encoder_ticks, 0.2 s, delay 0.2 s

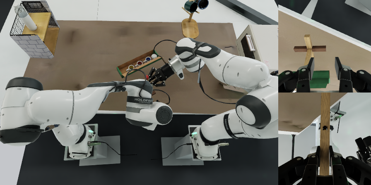R joints 19 -15 8 -149 73 104 47, 242 -25 189, -44 80 -40, -88 -48 0, 19. L joints -58 -15 -33 -134 17 113 60, 107 -13 162, 39 17 -90, -43 90 -2, 43. Camera -203 21 1079, 40 0 -92, 1 -100 0
2269,1877,2135,357,2882,3230,2586,19,1390,1875,1669,522,2246,3329,2731,43

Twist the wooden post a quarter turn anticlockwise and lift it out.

2265,1881,2125,352,2876,3215,2574,0,1423,2041,1644,557,2390,3379,2600,42
